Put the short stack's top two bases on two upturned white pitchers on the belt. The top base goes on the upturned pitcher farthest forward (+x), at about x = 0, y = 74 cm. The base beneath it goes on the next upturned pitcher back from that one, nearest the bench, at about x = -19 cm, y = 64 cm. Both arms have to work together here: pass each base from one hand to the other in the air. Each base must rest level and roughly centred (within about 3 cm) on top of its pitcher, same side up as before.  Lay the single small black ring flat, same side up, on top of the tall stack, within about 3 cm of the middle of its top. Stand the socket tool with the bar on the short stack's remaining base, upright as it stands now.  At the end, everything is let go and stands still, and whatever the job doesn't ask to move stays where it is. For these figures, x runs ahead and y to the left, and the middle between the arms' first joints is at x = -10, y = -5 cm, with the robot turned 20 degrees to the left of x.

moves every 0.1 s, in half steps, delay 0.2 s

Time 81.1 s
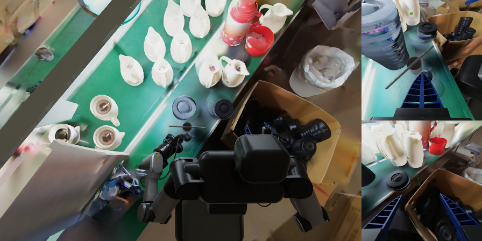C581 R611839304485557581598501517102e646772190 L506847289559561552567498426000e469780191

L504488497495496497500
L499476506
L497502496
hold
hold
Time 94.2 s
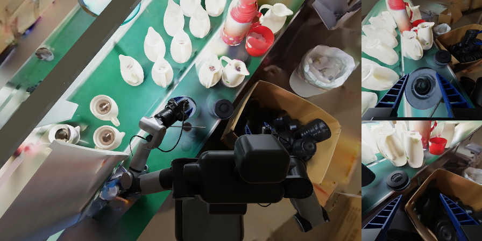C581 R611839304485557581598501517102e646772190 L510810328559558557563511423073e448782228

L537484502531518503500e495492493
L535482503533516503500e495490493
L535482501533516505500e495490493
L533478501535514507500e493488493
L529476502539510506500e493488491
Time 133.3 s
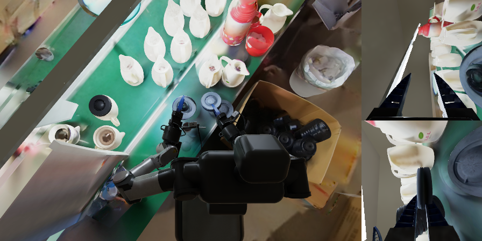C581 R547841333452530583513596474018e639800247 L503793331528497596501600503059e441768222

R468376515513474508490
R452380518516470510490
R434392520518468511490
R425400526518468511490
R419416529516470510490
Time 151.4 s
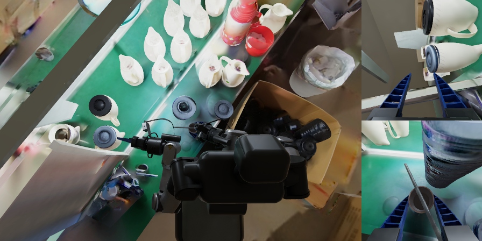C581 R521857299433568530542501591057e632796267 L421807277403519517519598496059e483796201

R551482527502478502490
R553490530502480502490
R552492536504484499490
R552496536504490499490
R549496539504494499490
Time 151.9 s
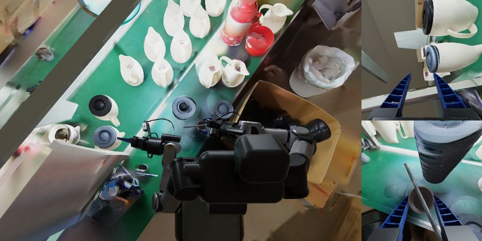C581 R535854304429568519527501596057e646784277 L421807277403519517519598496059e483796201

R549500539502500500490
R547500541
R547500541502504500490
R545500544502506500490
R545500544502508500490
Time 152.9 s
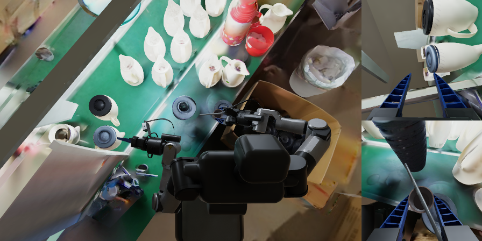C581 R558855323431568525535501594057e657768283 L421807277403519517519598496059e483796201

R520498523502508502490
R526502526500510500490
R515498518
R511498517500504500490
R509496517
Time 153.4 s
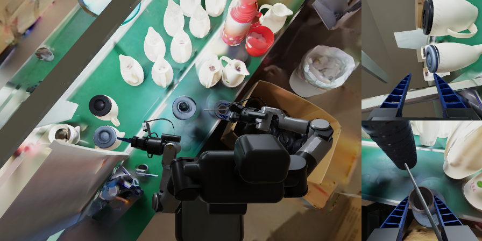C581 R564856328433568530541500591057e659767282 L421807277403519517519598496059e483796201

R508496515502504502490
R508496513
R507498509
R508498511500502500490
R506496513
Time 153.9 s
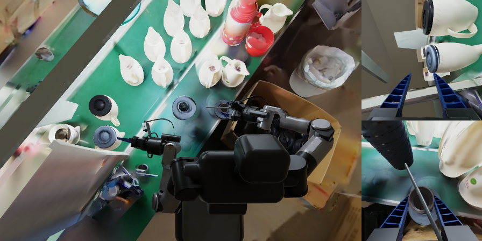C581 R567856331433567532543500590057e659766282 L421807277403519517519598496059e483796201

R504496510500504500490
R501496508
R496496503
R494496501
R494496501
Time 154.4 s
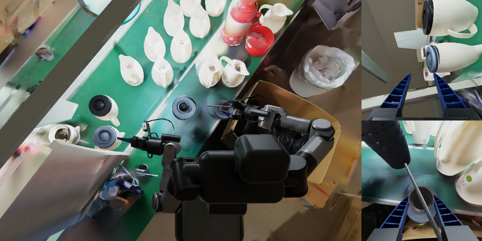C581 R569857333435568533545500589057e659765282 L421807277403519517519598496059e483796201

R494496501
R496496501
R496496501
R496496501
R496496501
R496496501
R498498500
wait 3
R498510502500498502490
R501522504
R503528504
R502526502
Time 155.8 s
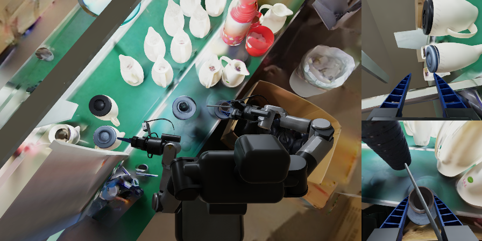C581 R568858333433567533544501590057e659766283 L421807277403519517519598496059e483796201

R500514500
R502508500
R502502500502500500526
R502502500502500500526
R502502500500500500522
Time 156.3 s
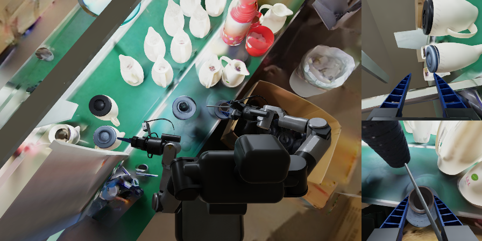C581 R568861334433567533544500590060e657767283 L421807277403519517519598496059e483796201

R504504497498500498505
R504504499
R504504499
R504506499
R517492491
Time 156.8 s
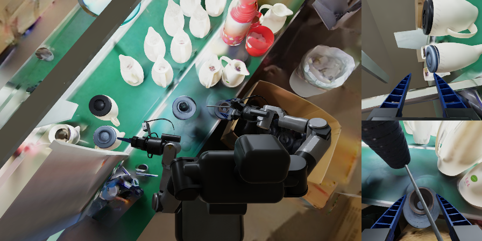C581 R567860334433566533544500590081e658766283 L421807277403519517519598496059e483796201

R530480485
R553458476
R568444467
R564448472
R551460476
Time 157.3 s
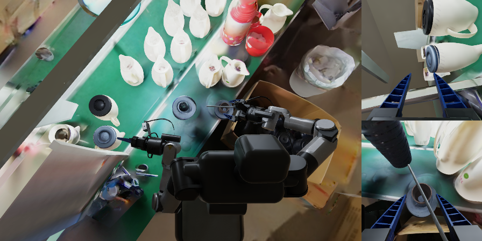C581 R576852330433566533544500590081e663760280 L421807277403519517519598496059e483796201

R526480486
R511496494
R504504497
R506504499
R506504499
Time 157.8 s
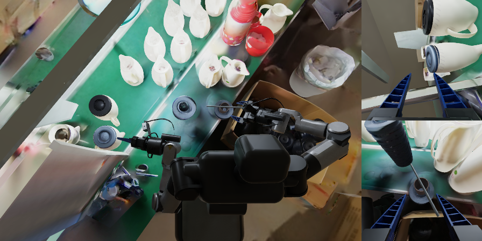C581 R581846327433566533544500590081e669752277 L421807277403519517519598496059e483796201

R506504499
R504504499
R504504499
R506504499
R506504499
R504504499
R504504499
R504504499
R504504499
R504504499
R504504499
R504502499
hold
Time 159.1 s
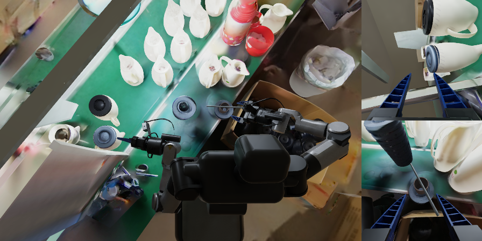C581 R582847327433567533544500590081e669751277 L421807277403519517519598496059e483796201

hold
hold
hold
hold
hold
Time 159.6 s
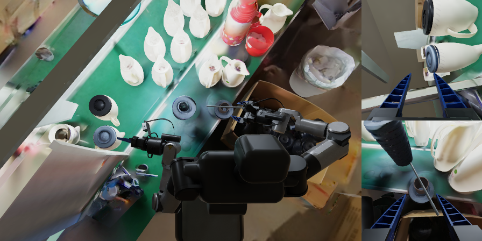C581 R582847327433567533544500590081e670751277 L421807277403519517519598496059e483796201

hold
hold
hold
hold
hold
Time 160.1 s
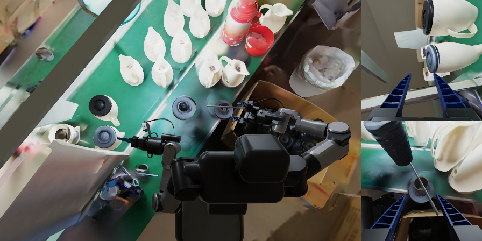C581 R582847327433567533544500590081e670751277 L421807277403519517519598496059e483796201

done
